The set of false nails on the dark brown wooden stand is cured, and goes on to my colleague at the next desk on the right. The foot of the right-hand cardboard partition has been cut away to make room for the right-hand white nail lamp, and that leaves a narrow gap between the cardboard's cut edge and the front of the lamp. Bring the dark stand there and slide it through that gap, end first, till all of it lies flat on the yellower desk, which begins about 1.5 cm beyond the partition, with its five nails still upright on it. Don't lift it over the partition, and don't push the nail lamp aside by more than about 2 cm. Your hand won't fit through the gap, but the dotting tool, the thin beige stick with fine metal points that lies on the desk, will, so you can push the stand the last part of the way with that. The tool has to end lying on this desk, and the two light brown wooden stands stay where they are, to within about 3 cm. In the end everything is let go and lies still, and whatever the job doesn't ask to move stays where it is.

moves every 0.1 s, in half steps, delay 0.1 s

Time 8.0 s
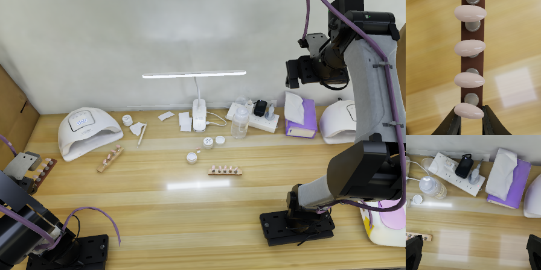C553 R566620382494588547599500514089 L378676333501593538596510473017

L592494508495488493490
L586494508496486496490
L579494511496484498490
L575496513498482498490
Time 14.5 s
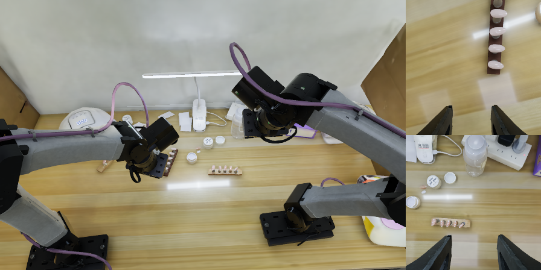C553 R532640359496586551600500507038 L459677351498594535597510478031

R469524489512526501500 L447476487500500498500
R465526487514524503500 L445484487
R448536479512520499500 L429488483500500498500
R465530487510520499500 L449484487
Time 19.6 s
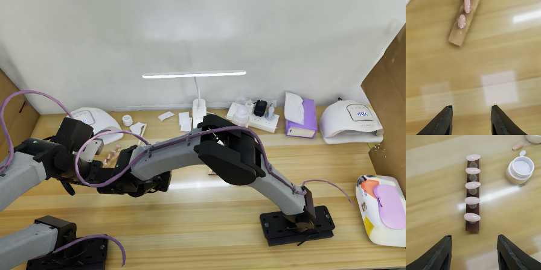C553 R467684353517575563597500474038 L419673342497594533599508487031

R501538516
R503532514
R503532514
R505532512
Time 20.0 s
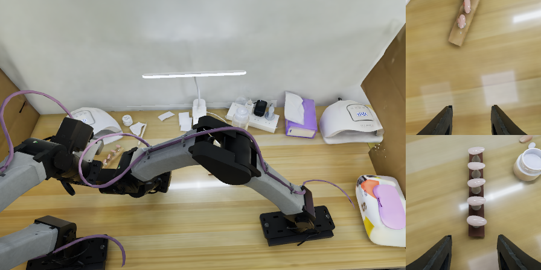C553 R466688355517576563596501473038 L419673342497594533599508487031

R505526511
R505524511
R507524511
R507528511
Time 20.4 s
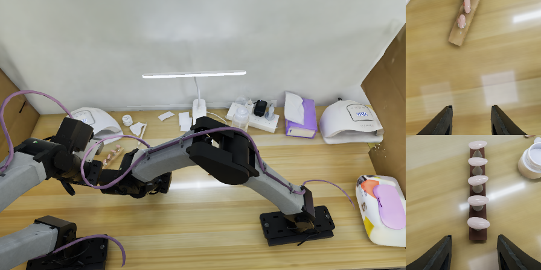C553 R466691355517576563596501473038 L419673342497594533599508487031

R509526509
R507520509
R507514507
R507510507
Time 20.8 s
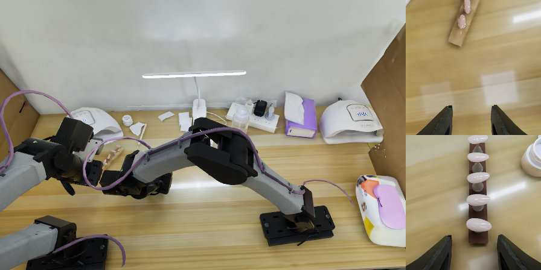C553 R466693356517576563596501473038 L419673342497594533599508487031

R507510507
R507510507
R505508507
R504504504
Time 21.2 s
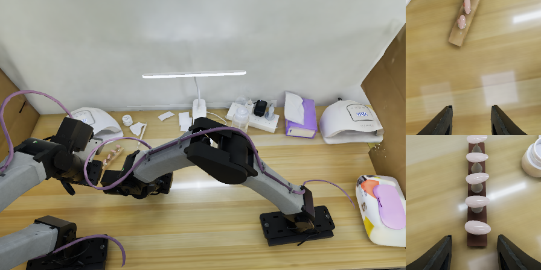C553 R467694356517576563596501473038 L419673342497594533599508487031

hold
hold
hold
hold
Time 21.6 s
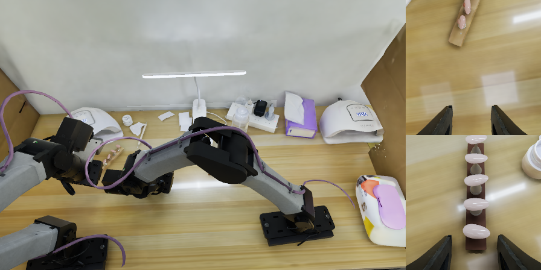C553 R467694357517576563596500474038 L419673342497594533599508487031

R500500500500500500462
R500500500500500500462
R500500500500500500484
R500500498498500500485
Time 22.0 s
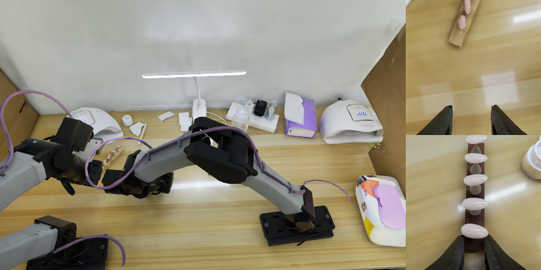C553 R467694357517576563596500474016 L419673342497594533599508487031

R500500498498500500485
R500486500
R500470498
R504442498500510500490
R508412501500522500490
R534390503500530504490
R572384505500536502490
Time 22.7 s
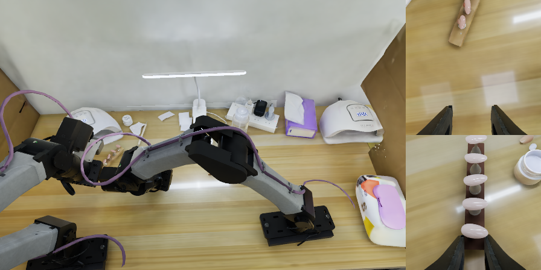C553 R467689357521575563595499470016 L418673342496594534599509487031

R604410504498536500490
R608424502498534502490
R606444500498530504490
R577462495497522506490
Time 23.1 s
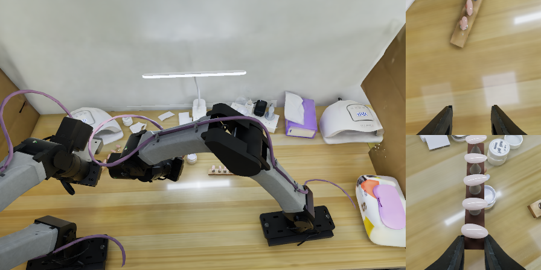C553 R480678360532574559589498455016 L418673342496594534599509487031

R575468497497522508490
R574470499497522510490
R586472502497524510490
R564474502499522512490
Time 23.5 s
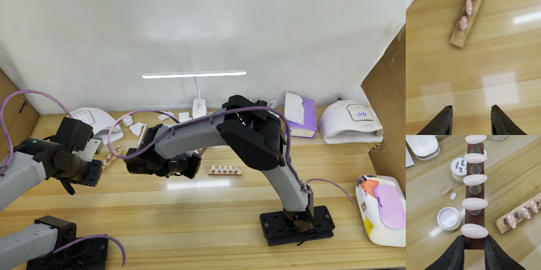C553 R492676360538573556585496448016 L418673342496594534599509487031

R562476502499522512490
R564480502499522512490
R582482503499524510490
R564480502499520510490
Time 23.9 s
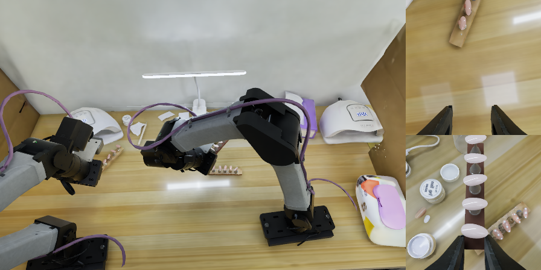C553 R506675362544573551579496439016 L419673342497594534599508487031

R562482504501520512490
R564484504501520512490
R580486505501522510490
R562484506501520510490
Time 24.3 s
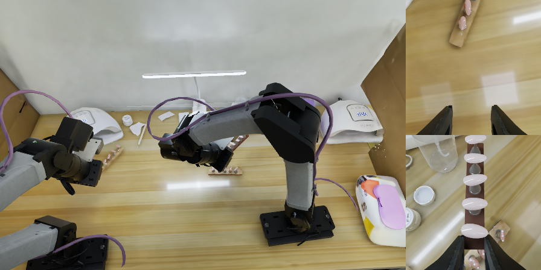C553 R519674364549574547572496431016 L419673342497594534599508487031

R560486505501518510490
R564488506501518508490
R580490507499520508490
R562488506499516508490
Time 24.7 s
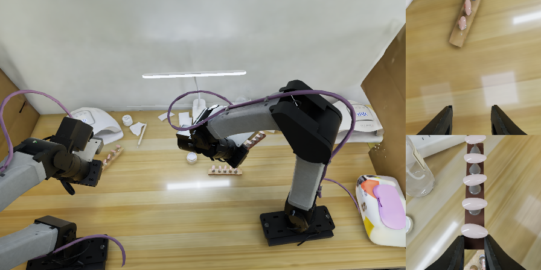C553 R529674365552574543565498424016 L419673342497594534599508487031

R560488507501514506490
R562490508501514506490
R577492511501516506490
R561488512502512504490
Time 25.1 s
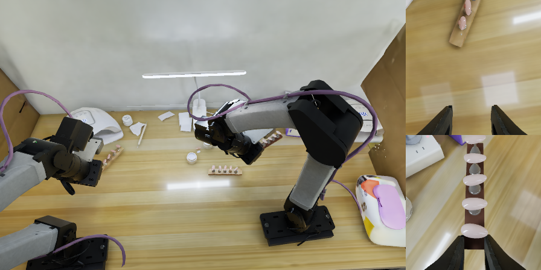C553 R543674367556575535555498417016 L419673342497594534599508487031

R559490513504510504490
R563492516504510502490
R579492517504514502490
R561488516506510503490
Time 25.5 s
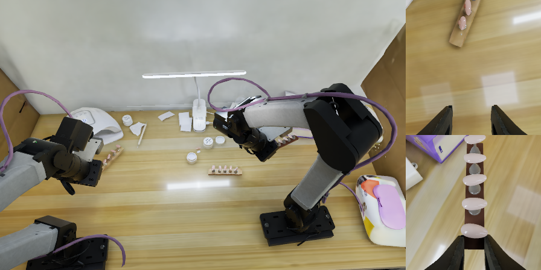C553 R555675368558576528547497412016 L419673342497594534599508487031

R556490519506508501490
R562494520506508501490
R578496523506514501490
R560492522508510501490
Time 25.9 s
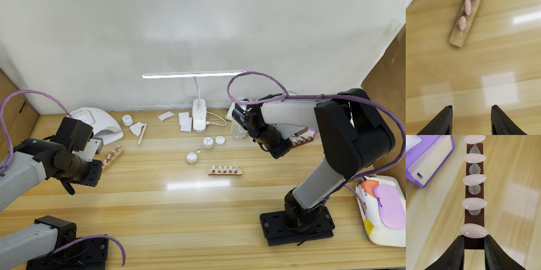C553 R567675370561576522538496407016 L419673342497594534599508487031

R556492525510508501490
R562496528510508501490
R578500527510512501490
R560498526508508499490
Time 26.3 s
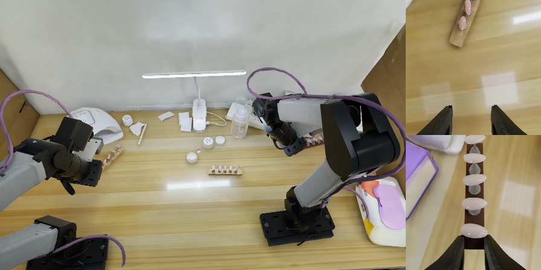C553 R576677371562577517530496405016 L419673342497594534599508487031

R556500529510506499490
R561504532510508499490
R577512531508514499490
R560508528506510499490
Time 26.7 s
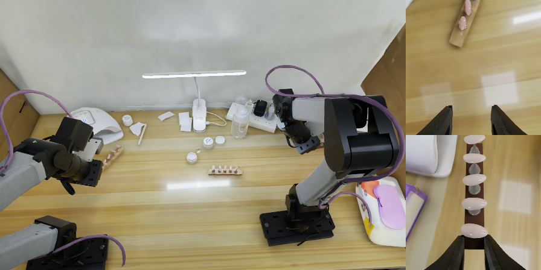C553 R590679373564576510520497402016 L419673342497594534599508487031

R551510533508500499490
R549506535512496499490
R549508537512494501490
R543510532510494501490
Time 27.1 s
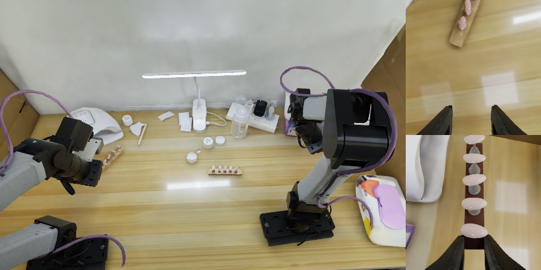C553 R599681374565576507515495401016 L419673342497594534599508487031

R525506532510492503490
R519504534512492503490
R517502532512494503490
R518502528512496503490
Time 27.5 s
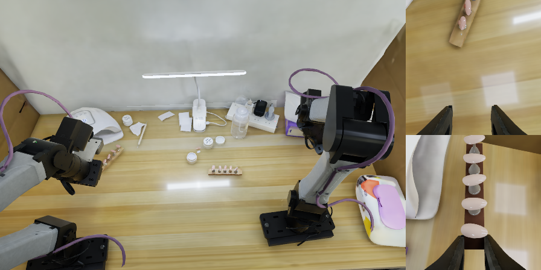C553 R606684375565575506516495401016 L419673342497594534599508487031

R514504525510496503490
R514502525512496503490
R514502525512496503490
R514500525512496503490
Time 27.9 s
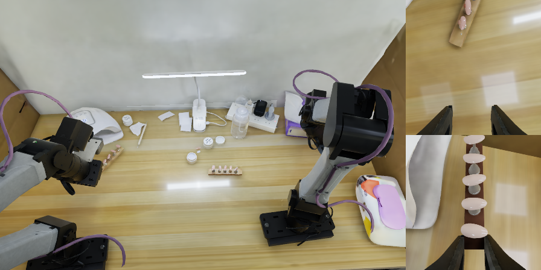C553 R609685375565576506516494401016 L419673342497594534599508487031

R510498525512496503490
R504496524512496503490
R500494524512496503490
R498494522512496501490
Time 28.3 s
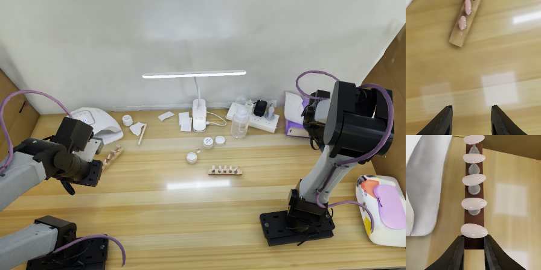C553 R610686376565576507516495402016 L419673342497594534599508487031

R498494522512498501490
R498494520512498501490
R498494520510498501490
R499494516508498501490
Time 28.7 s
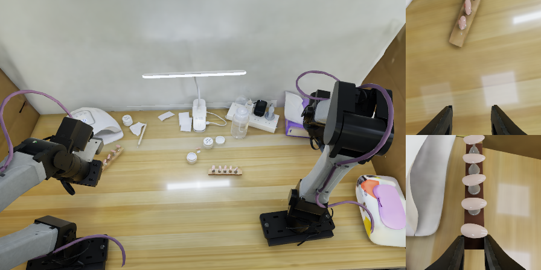C553 R610686377565576508517496402016 L419673342497594534599508487031

R499494510
R499494506
R500494504
R500494502
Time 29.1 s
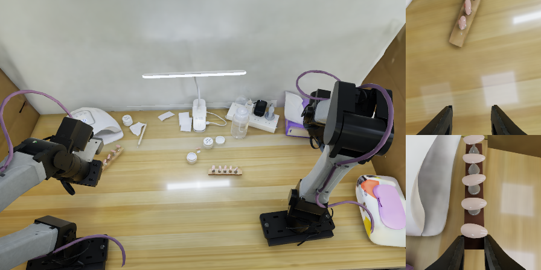C553 R610686378564576511518499402016 L419673342497594534599508487031

R502494502
R502494502
R502494502
R500496502
R500496500
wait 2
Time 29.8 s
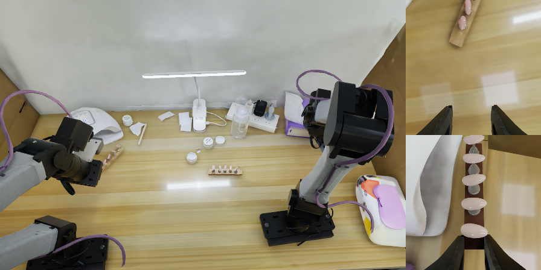C553 R610685378564576511518500402016 L419673342497594534599508487031

hold
R507512507498496500490
R517524514498492500490
R525536516500494500490
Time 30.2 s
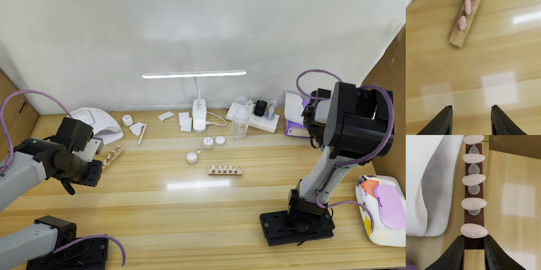C553 R610685379565575512519500402016 L419673342497594534599508487031

R529544513
R519536508
R518530506500498502490
R518526504
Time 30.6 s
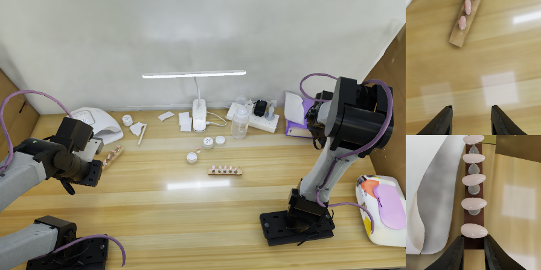C553 R614689381565575513520500402016 L419673342497594534599508487031

R518528500498502502490
R516526499
R510520503
R512516503
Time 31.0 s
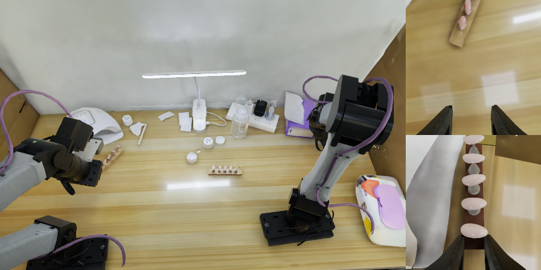C553 R617691380565575512519499402016 L419673342497594534599508487031

R516516503502504502490
R518516502
R516516501
R510512505
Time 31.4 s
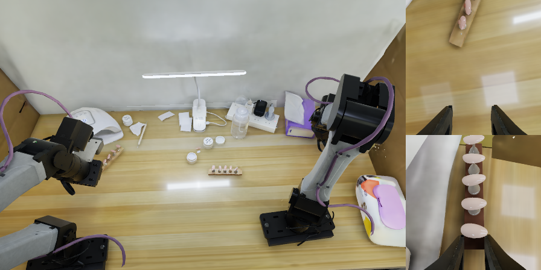C553 R619692380565576511517499401016 L419673342497594534599508487031

R505510507
R501512506
R501512506
R501512506
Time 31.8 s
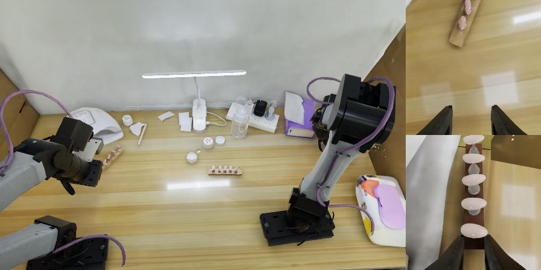C553 R620692380565576511517499401016 L419673342497594534599508487031

R502510504
R502504504
hold
hold
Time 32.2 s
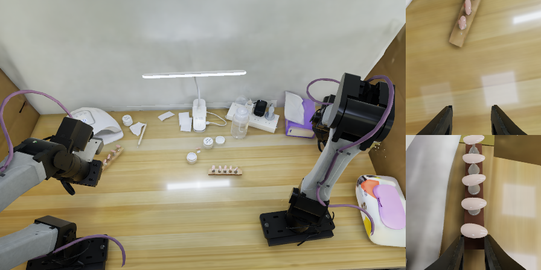C553 R620693380564576511517500401016 L419673342497594534599508487031

hold
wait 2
R500500498498502500514
R500500498498502500510
R500500498498502500509
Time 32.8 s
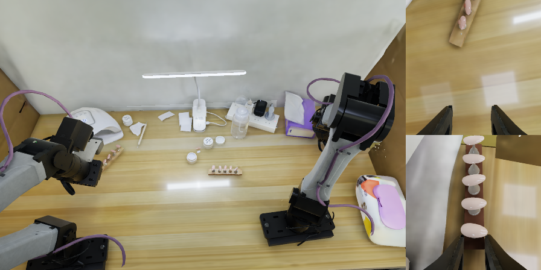C553 R620693381564576511517500401017 L419673342497594534599508487031

R499502494
R497504492
R497504492
R499504492
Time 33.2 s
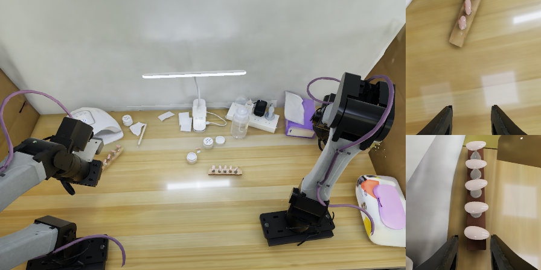C553 R620693381564576511517500401027 L419673342497594534599508487031

R499502494
R500502496
hold
hold
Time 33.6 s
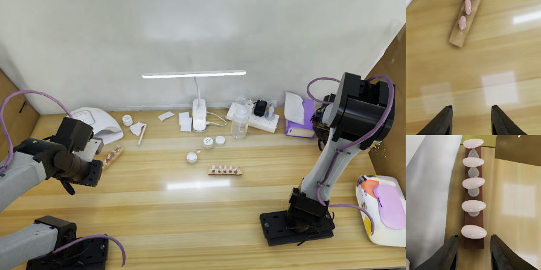C553 R620693381564576510516500401027 L419673342497594534599508487031

hold
hold
R484482497 L480496498500494498500
R468464493 L460492496500488496500
R451442491502492500500 L440488495501484494500
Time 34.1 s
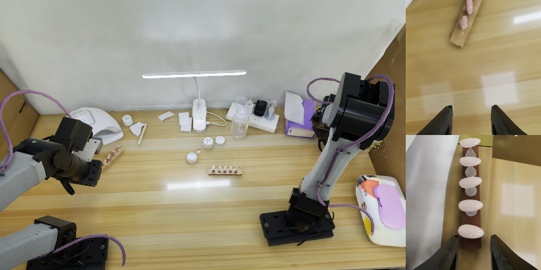C553 R619693380564576509516498401027 L417673342496594533599508489031

R438426494504484498500 L436484492501488494500
R445436491502484498500 L448486493499496494500
R437452484498484500500 L456484494501500494500
R430464479494484501500 L458480498503502494500
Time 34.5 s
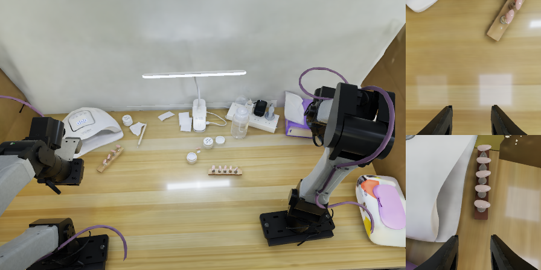C553 R611683381564575517524502403027 L405673340493595531600507502031

R420462479494482501500 L456474502505502494500
R439468482496488500500 L469472507506504497500
R439474482498490500500 L469474509506504497500
R433480482496490500500 L463476507505502494500
